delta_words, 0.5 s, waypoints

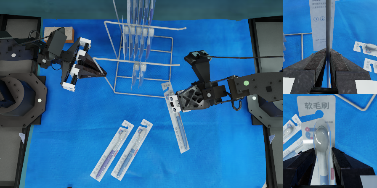R 114 639 130, -53 85 2, 80 50 34, 19. L -107 589 206, 93 26 -26, -26 -2 -97, 2. Camera 768, 1 97 24, 100 -1 0

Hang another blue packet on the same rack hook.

R right 22 up 59 away 43 tipaway 22 ccw 21 tipleft 25 close 14 L right 0 close 2
